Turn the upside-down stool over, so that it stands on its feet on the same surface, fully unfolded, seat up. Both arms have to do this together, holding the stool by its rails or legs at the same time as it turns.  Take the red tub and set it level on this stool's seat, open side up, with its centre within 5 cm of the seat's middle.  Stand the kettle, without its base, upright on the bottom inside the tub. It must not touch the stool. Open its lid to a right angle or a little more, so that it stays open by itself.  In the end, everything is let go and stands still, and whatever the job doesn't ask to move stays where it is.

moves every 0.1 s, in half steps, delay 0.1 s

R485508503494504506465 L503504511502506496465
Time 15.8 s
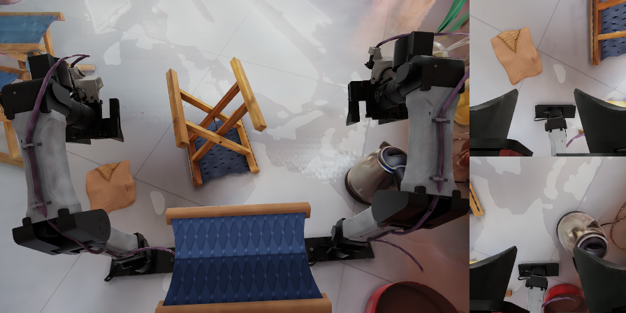C558 R581638362498587550600500504087 L403639348497589546600500508087

R470518504490506515465 L506510522502512492465
R450530512482512525480 L512518536502522488480
R434536517478516532500 L516526547502530483500
R421540516476520537500 L518528551505536482500
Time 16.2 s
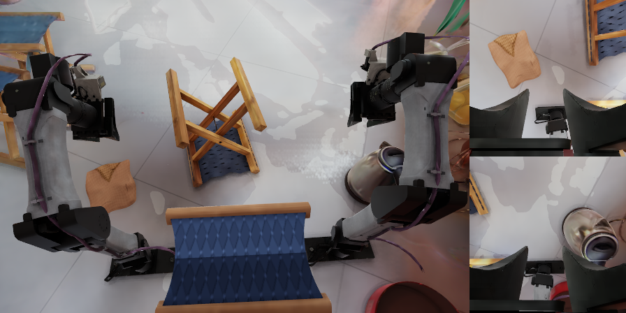C558 R577641362495590543600506501052 L403641351502589546600497503052

R416538516475522539500 L523528551507538479500
R414534513472524539500 L525528550510538478500
R412532512469526540500 L524528552510538478500
R409530512469526540500 L524530552511538476500
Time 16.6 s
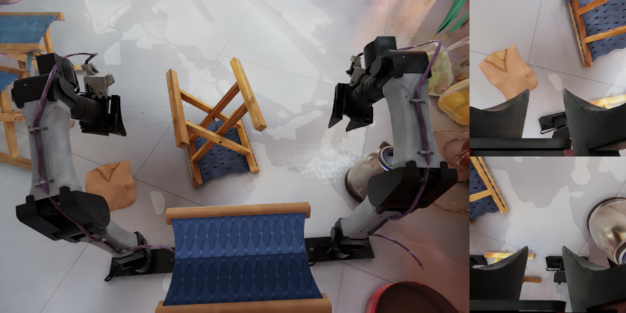C558 R566648365483594531597521489052 L405645359517587547598488486052

R407526513472526539500 L526530553511538476500
R405524512470526538500 L527530551513540475500
R406524515469526540500 L528530549513540475500
R405526519467526539500 L526530548513538475500
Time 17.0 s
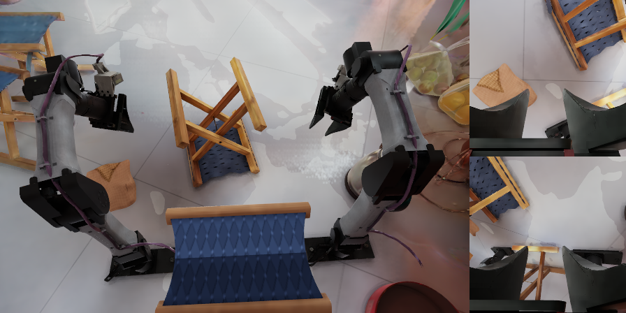C558 R553654367470594518590534473052 L408651367533582546593480469052

R407526520467524539500 L527530546515538476500
R408524519466524538500 L527528546518538475500
R408522519466524538500 L527524546518538475500
R408522519463524539500 L528526545518538475500
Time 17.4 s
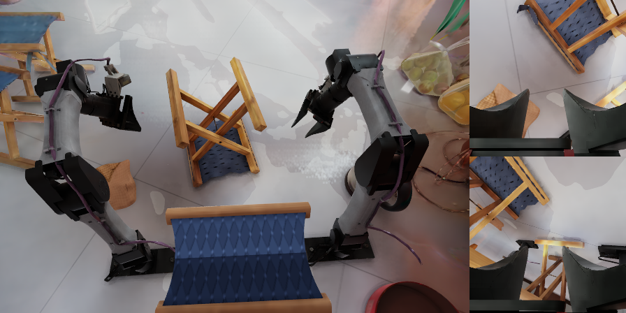C558 R541660370456590507580542457052 L411658373549577541583472453052

R409520517461522538500 L527524546520538476500
R411518518461522538500 L529516547522536476500
R411516518461522538500 L532514549525536475500
R412512516459522537500 L536516551528536474500
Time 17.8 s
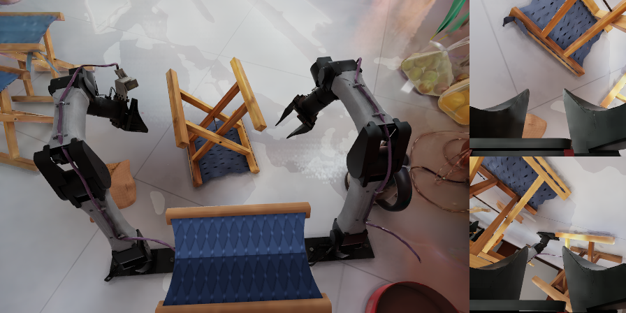C558 R528665374442582498567546441052 L414665379564570534571465439052

R412510516458522536500 L539520550528536474500
R414506517458522536500 L541524550529534472500
R415502518457522538500 L546524550530534473500
R419500515455520537500 L551526548531532471500
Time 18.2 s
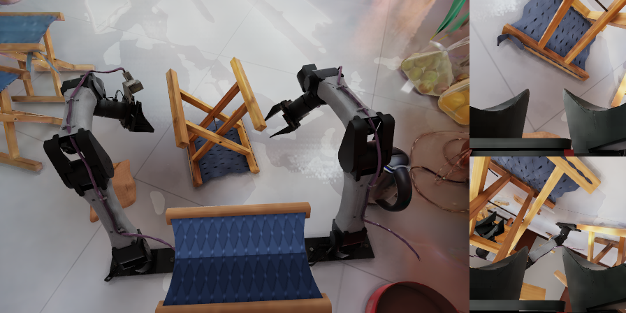C558 R516669378430571492552544427052 L418673385575560528557463426052

R422498515452518538500 L553526549531532471500
R429502514451516537500 L554526547534530471500
R433504514451514537500 L555528546534528471500
R441508512447510535500 L558528540534528471500
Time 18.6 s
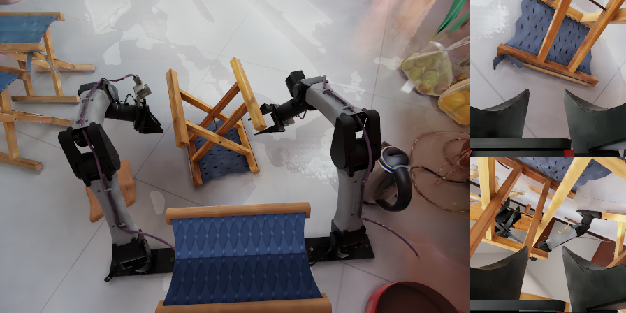C558 R505671382418556489538538416052 L424681391585548521540465416052

R448510508447506535500 L557524538534526471500
R462504502458504527500 L544512533531518476500
R470502500463502523500 L540506531530514478500
R475500500466500520500 L538500527528512478500
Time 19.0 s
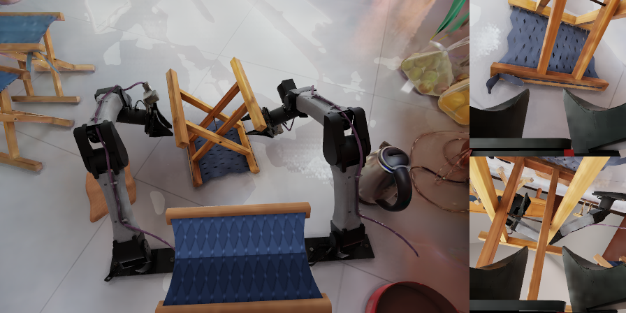C558 R498675385411542483529525408052 L431688394592537514526469409052

R475504500469498520500 L539502525525512479500
R479508498470498518500 L538506523523510483500
R484502496478498515500 L528502520519508485500
R483494493482498513500 L525494518517504486500
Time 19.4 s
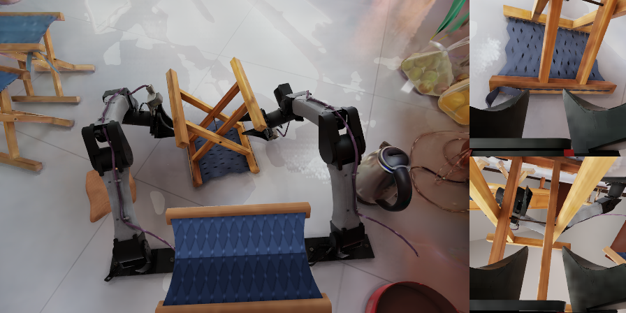C558 R495677386408533480527516405052 L435691395595531510518474405052

R481492492485496510500 L522496519516504488500
R481492490484496509500 L525500516513502489500
R479492489486496509500 L526504514511502488500
R480492491486496509500 L528504511507502488500
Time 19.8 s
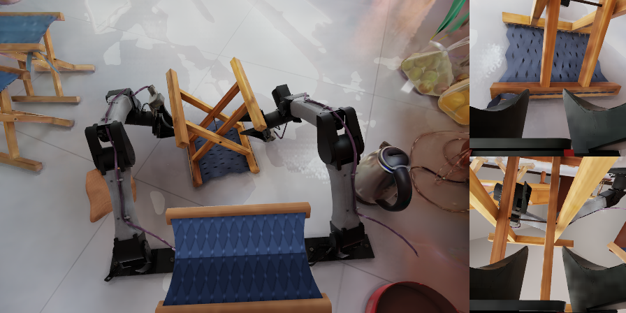C558 R493676385407530478526512404052 L437691397596528509516479404052

R484494491487498507500 L524504506504502488500
R489494492490498506500 L518506505501502489500
R493496492490498506500 L513506505501500489500
R495490493494496506500 L510502510505500491500
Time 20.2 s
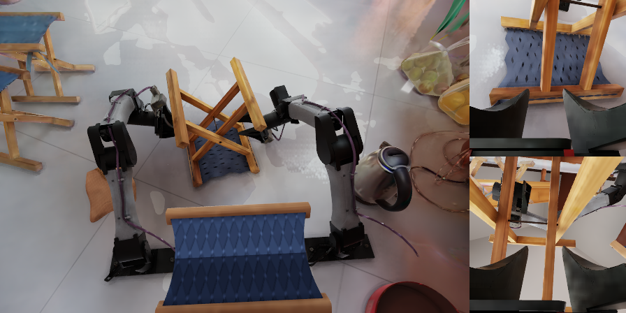C558 R491677385407528478526509404052 L439692396596526508514479403052

R495488493496496507500 L509494512507498492500
R495488493497496505500 L510494510507498492500
R496490495499496506500 L510496507501500494500
R495492497 L509498500
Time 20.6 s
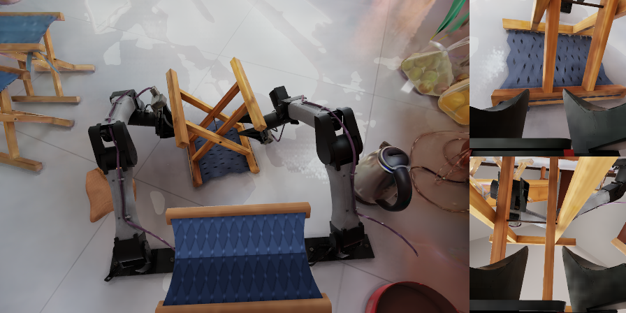C558 R491676384406526476527507404052 L440692397597524509514481403052

R497496501 L504500502
hold
L498498504
hold
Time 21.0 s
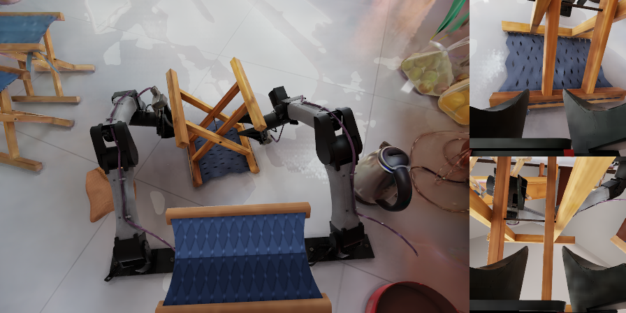C558 R491675384406524475527507404052 L441692398597523508513480403052

hold
hold
hold
hold
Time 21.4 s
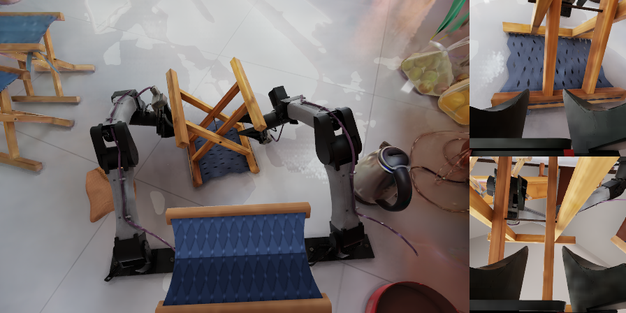C558 R491675384406524475527508404052 L441692398597523509513481403052

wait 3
R489488494499498502500 L513508498501502498500
R479476489498494504500 L530516496499506497500
R470466484496492507500 L543522491498508495500
R468460483495490509500 L550528491497510494500
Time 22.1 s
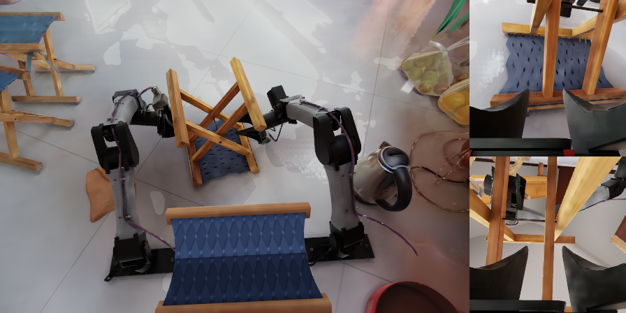C558 R489674383407524474529508405052 L443692398597523507512481402052

R473464483493492508500 L545526492497508494500
R479466489493494508500 L535524494497506494500
R486476492494496506500 L522514496498504495500
R489476494495496504500 L520510497
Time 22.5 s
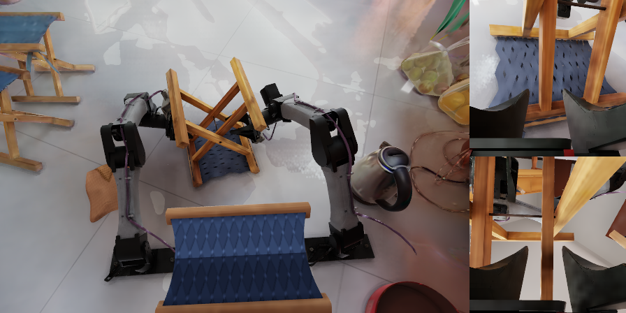C558 R484670381407520469533508406052 L450697397598520502506479402052

R489476494495496504500 L518506501502502496500
R489476494497496505500 L520504497
R489482492495496504500 L523506492496504495500
R488482493495496504500 L522508489493504496500
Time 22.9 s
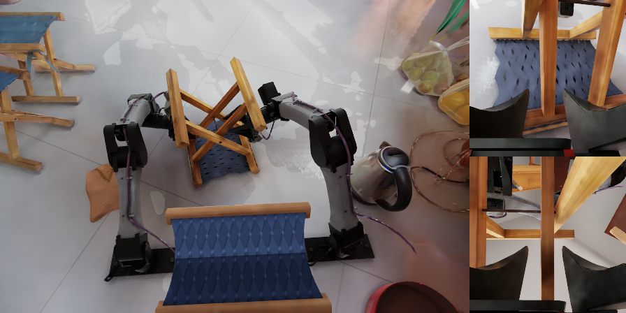C558 R483667380407518467535508407052 L452697397598520501505482402052

R489482494 L519508494497504496500
R493484496 L512504499
R496488498 L506498501
R500490500 L504496502
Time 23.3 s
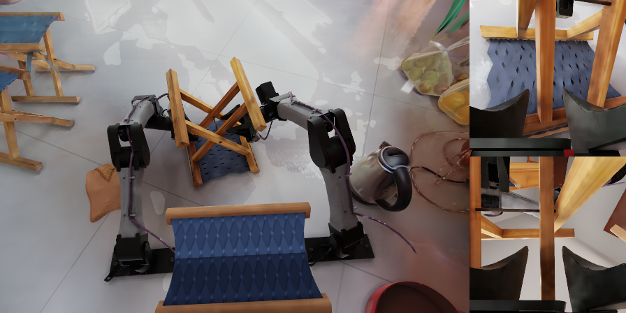C558 R481666379408516466536507407052 L454699396598519499503480402052

R500490500 L504498500
R500490500 L504498500
R500490500 L504498500
R500492500
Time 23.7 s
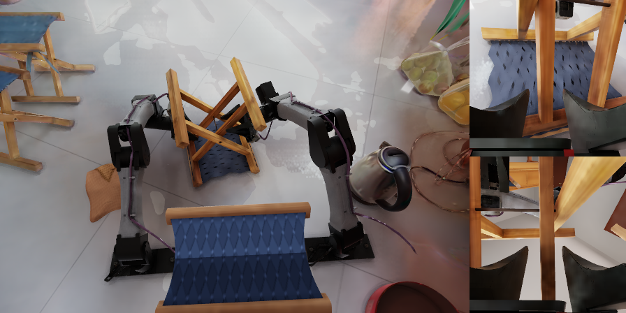C558 R481666379408516466536507407052 L454699397598518499503480402052

R500492500
R501494498
R501494498
R501494498
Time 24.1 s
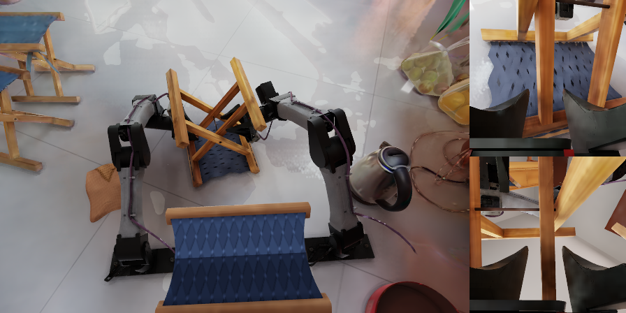C558 R481666380407516465536506407052 L454698397598518499502480402052

R501496498
R501496498
R501496498
R501496498
R501496498
R501496498
R501496498
hold
R501496498
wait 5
R500498500500500500460 L500500500500500500460
R500500500500500500460 L500500500500500500460
R500500500500500500466 L500500500500500500466
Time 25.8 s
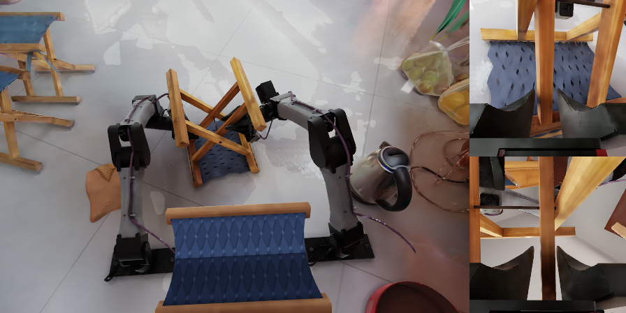C558 R481665379408515465536506407020 L454699397598518499503482402023

R499500502500502500481 L500498496496500500477
R499500502500500500481 L500498496496500500477
R499502502501500498481 L500498496496500500477
hold
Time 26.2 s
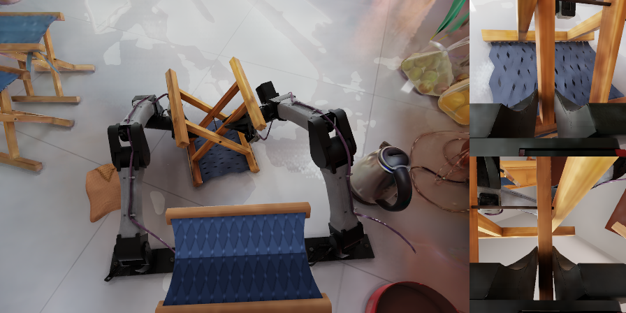C558 R481665379407515465536506407020 L454699397598518499502482402023

hold
R498500504
R498500504
R498500504
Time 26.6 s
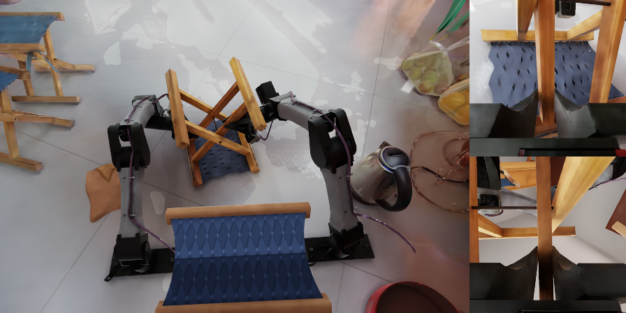C558 R481665379408516465536505407020 L454699397598518499502482402023

hold
hold
hold
R503484499510500503490 L502476505505500503490
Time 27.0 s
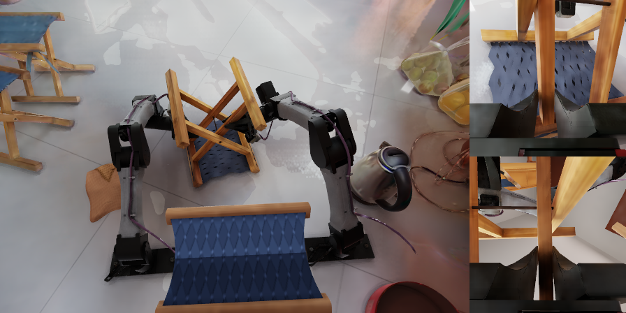C558 R481665379408516465536505407020 L454699397598518499502482402023

R506468494516502504490 L504454509512500502490
R512444486529502509490 L508416518526502507490
R518420475540502510490 L512378525539502507490
R527402467551502514490 L519344528554504509490
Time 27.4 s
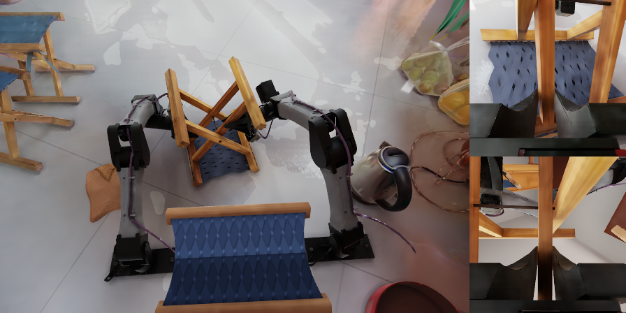C558 R481665380407519467535509407020 L454698398598520499503483402023

R525404466546500516490 L521352525550504504490
R530400462548498517490 L525340525555504503490
R532412462551498516490 L530346528558506502490
R535418460557496517490 L537346529563506502490
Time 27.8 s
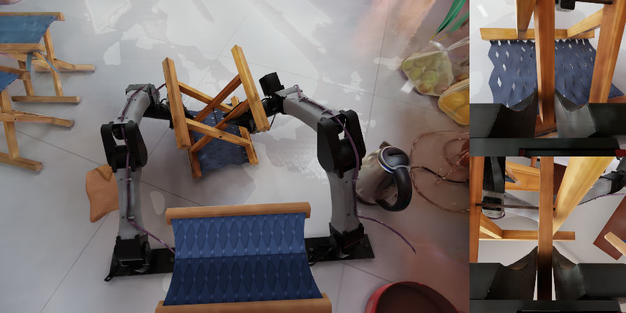C558 R483657378407523473533527409020 L454686401597525502502500400023

R532426462548496517490 L532362520554506502490
R532432462551496516490 L533358515555506503490
R534436462555496516490 L535356519561508501490
R537442465562498515490 L542350523568508500490
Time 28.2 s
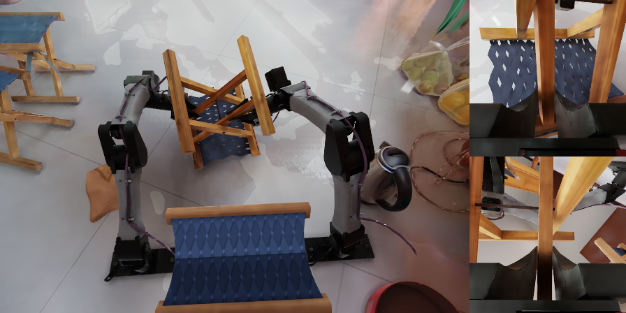C558 R486652377406526478531544416020 L458676405596527505500518402023

R539444466567498515490 L544344524573510499490
R530444466551496514490 L532362508557508499490
R529452468551494511490 L533368506558508497490
R530460473558496511490 L537368511565510497490
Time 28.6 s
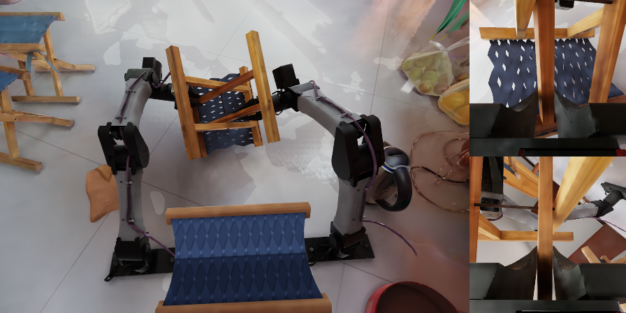C558 R490650376405529486529562427020 L462667410596528509497538408023

R536468476564496512490 L543364512570512497490
R534468475565498510490 L545364506570512497490
R536472481568498509490 L545360509575512495490
R535472482569498507490 L546358504578514494490
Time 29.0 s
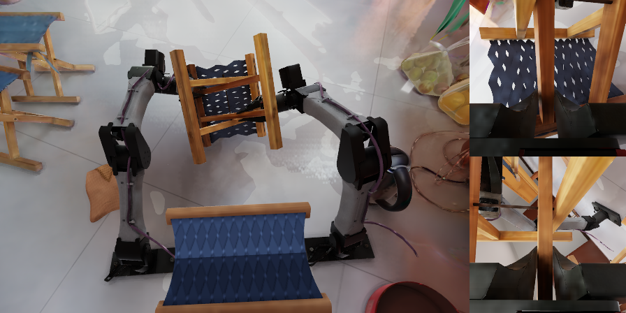C558 R494652378405531496528578443020 L467660415596527512494559419023

R532474483565496506490 L543362496574514494490
R532478488566496504490 L541368495574514494490
R531482494566498504490 L542372493575514492490
R531484496567498502490 L541370491576516493490
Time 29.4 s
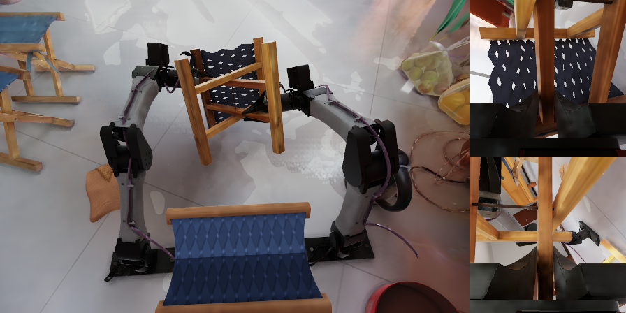C558 R498654381405532507528590466021 L473652420596522515492578438023

R531480496565498501490 L543370484576516493490
R531478501568498500490 L543366483577516492490
R533478506568498500490 L543366480580518491490
R531476505566498499490 L538370475577518492490
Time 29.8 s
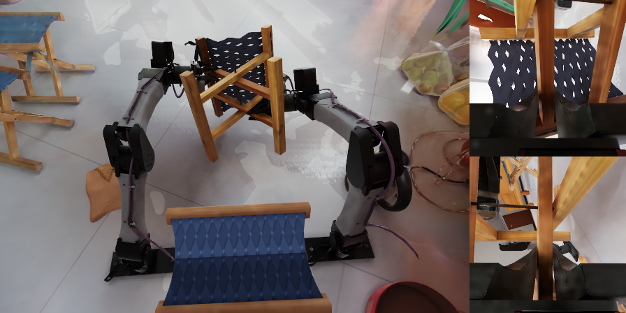C558 R502658386407531518529595490021 L478646424597517517491592461023

R530476507567500498490 L538372471577518492490
R531476510565500497490 L539376469577518492490
R532480513565500494490 L539384466577518492490
R533480515565500494490 L537390465575518491490
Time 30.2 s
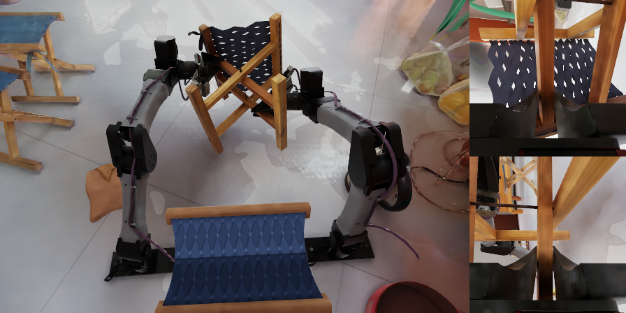C558 R507660393408526529532593519021 L483637426598509516492599491023

R533484518563502493490 L536400463575520491490
R532486520561502492490 L534408462573518492490
R533492523558502490490 L533422463573518492490
R534500525556504489490 L531438467570516492490
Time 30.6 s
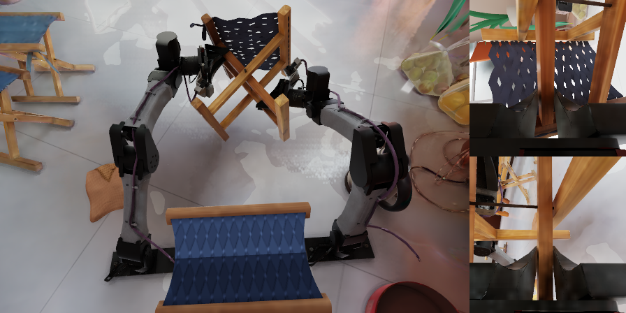C558 R510659398409519537535583543021 L487628424599502513496598518023

R532506529553506490490 L531452471567514493490
R533512531553506490490 L530462473566512492490
R533516536551506489490 L528472477566510492490
R535516537551506489490 L529476475564510491490
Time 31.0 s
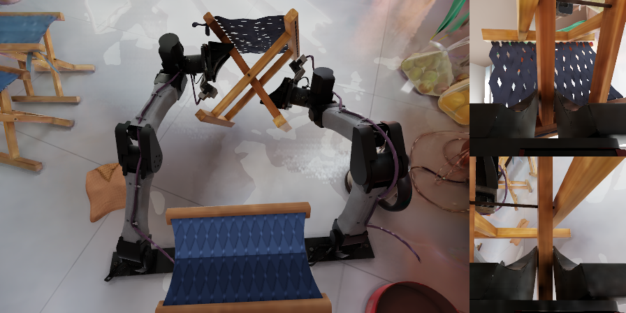C558 R514660405411512544540567563021 L491624422600495506502589545023

R535514537551506489490 L528480474567508490490
R536510538554506488490 L527480471567508490490
R536512535554506488490 L526486469567508490490
R537514533554506488490 L525494466566508488490
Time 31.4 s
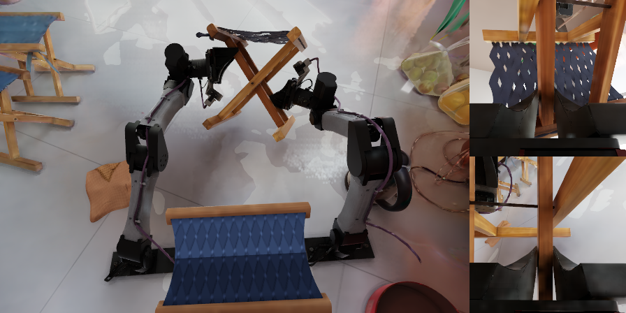C558 R519664412413504549545547576021 L495626421600490500508574567023

R538524532552508487490 L525510466566508488490
R539534528550508488490 L526526469561506488490
R539546525545508488490 L525542470554504488490
R537552520542508489490 L522550471551504486490
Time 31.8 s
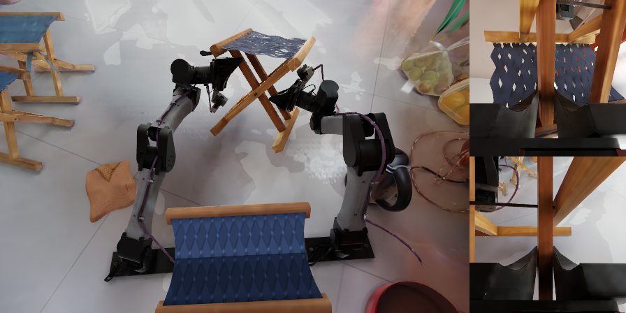C558 R524670419414495551549521585021 L498632417599487491515551585023

R532552513537508490490 L519552474543502487490
R526546507529506493490 L517542477534500487490
R521530502521506495490 L511524483527498487490
R520518502520506497490 L508510486523498487490
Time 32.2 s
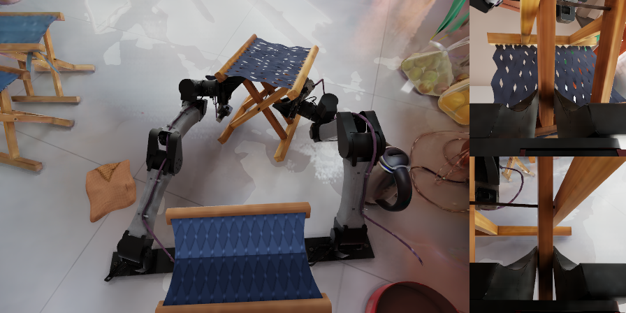C558 R529683421414491550550505587021 L501647413598487484519534592023

R517508502518508496490 L505500487521496486490
R513510500515506497490 L505500491517496486490
R513508500513506498490 L505498496514494487490
R513508500510506499490 L504496497509494487490
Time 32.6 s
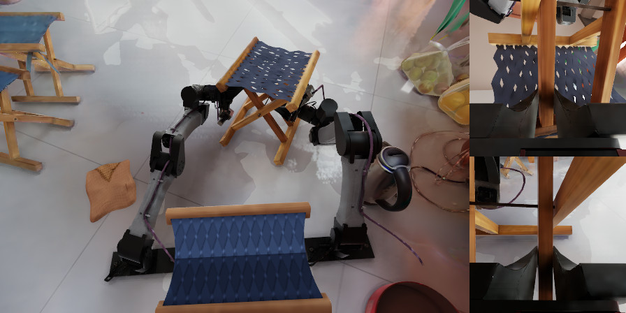C558 R530685422414489550550499586021 L502651411598488482521527594022

R512508499507506499490 L503494499508494486490
R512508499507506499490 L504498502506492485490
R512512499505506498490 L503500504503492486490
R512514499504506500490 L503500504503492486490
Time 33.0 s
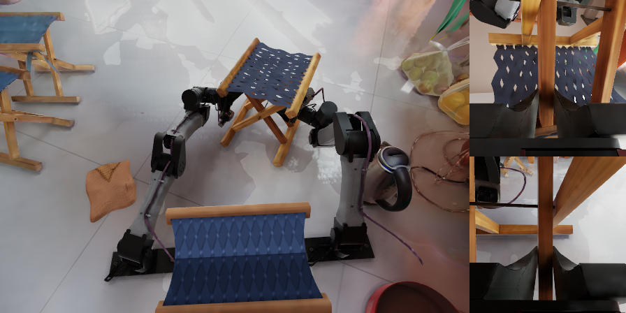C558 R530687422414488549550495586020 L502653410597489480522522595022

R512514499502506501490 L503498506503492486490
R510512499502506501490 L502496508500492487490
R510510499499506502490 L501494510499492486490
R510510499499506502490 L503492511499492486490
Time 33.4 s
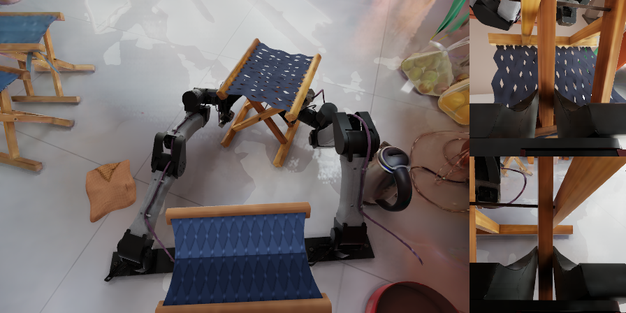C558 R531687422414487549550493586020 L502654409597489480522520596022

R510510499497506501490 L501492510496492486490
R510510499497506501490 L501490510496492486490
R507508499497506501490 L501488512496492486490
R505508498496506503490 L502488513495492488490
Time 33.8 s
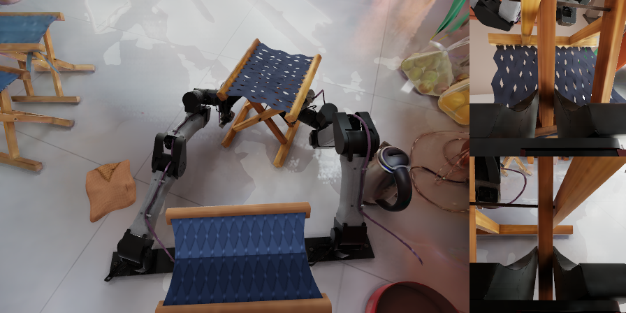C558 R531688422414487549550492586020 L502654409597489480522519596022

R505506498496506503490 L501486512495492488490
R504506500496504503490 L500484513494494490490
R502504501495504502490 L498484512496494491490
R500504500 L496482512496494491490
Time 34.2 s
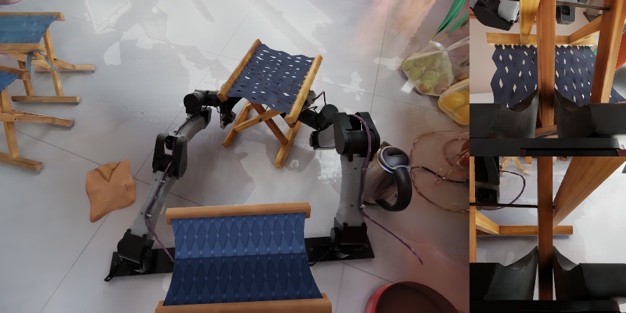C558 R532688421415486551552491585020 L503655409597487480522518596023

L497482510495494493490
L497484510497496494490
L496484507498496495490
R497502496 L496484503
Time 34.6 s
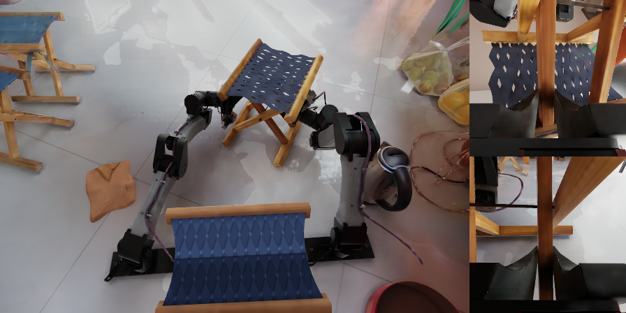C558 R532688422416486552554492584020 L503655410597484482521520596023

R497504496497498501532 L495484502502498496529
R497504496497498501532 L495484502502498496529
R496502495498496499526 L495488497505500498524
R495498497 L498502483517504507500
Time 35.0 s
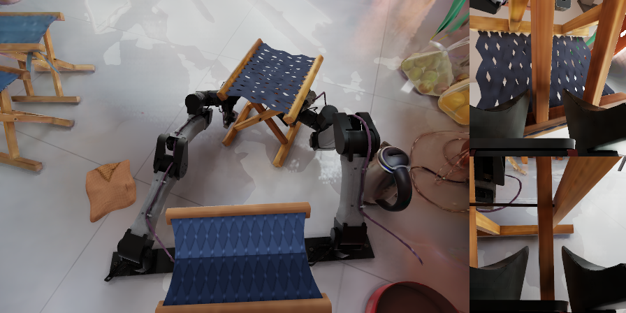C558 R533689422416487553554493584051 L503652413597478487519527594050

R495496497 L498508478519506510500
R495494497 L500508479518506509500
R497494496 L499508481518506509500
R497494496 L500506484513506509500
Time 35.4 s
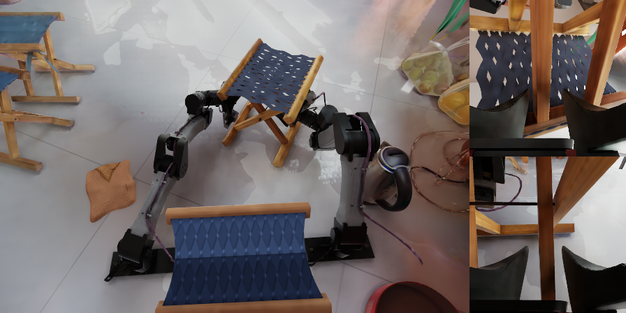C558 R532689422416487553554494584051 L503652412597479487519525595051

R498494499 L500506487510504507500
R500494500 L500506491506504506500
R499494502 L500502496
R501494503 L499496497
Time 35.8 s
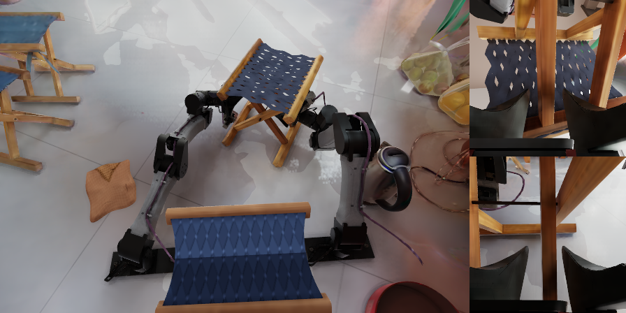C558 R532689421415488552553493585051 L503653410597483483521521596051

R501494503
R501494503
R501494503
R501494503
R501494503
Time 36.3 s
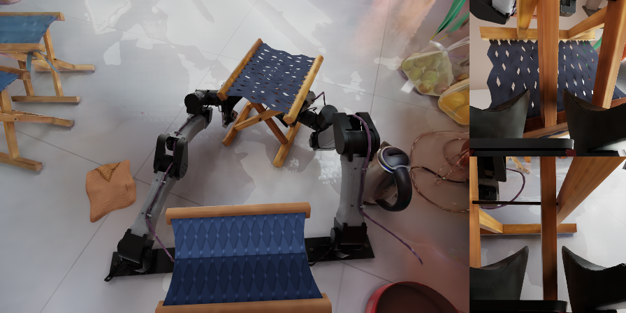C558 R532689421415488552553493585051 L503653410597483482521519596051

R501496503 L500504504
R501496503 L500504504
L500508504
L502508505
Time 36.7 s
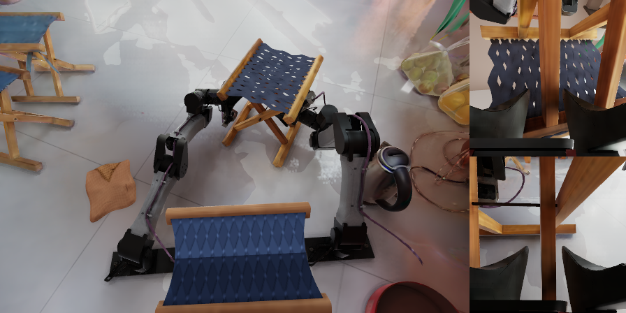C558 R532689421415487551553493585051 L503652409597484482521518596051

L502508505
L500508504
L499508506
L500508504
L500508504
L501508503
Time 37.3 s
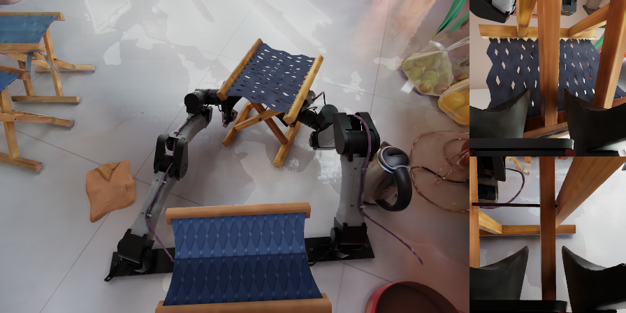C558 R532688421415487551553493585051 L503652410597483482521520596051

L501508503
L500506500
L501504498
hold
